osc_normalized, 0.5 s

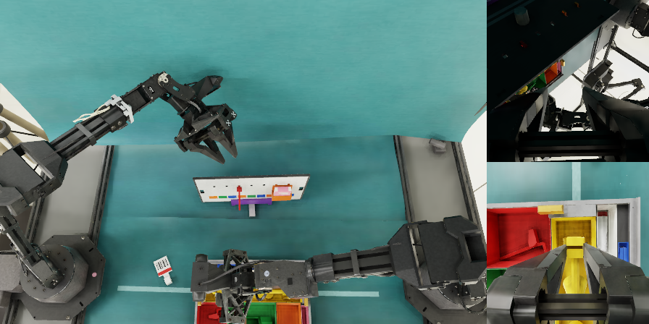R -28 75 74, -1 48 -88, 100 -1 -2, 15. L 233 54 251, -46 -63 -63, 2 -71 70, 36. Camera -147 -4 1031, 42 3 -91, 2 -100 -2

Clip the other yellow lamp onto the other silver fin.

[0.002, -0.002, -0.016, 0.000, 0.000, 0.000, 1.00, 0.000, 0.000, 0.000, 0.000, 0.000, 0.000, -0.18]
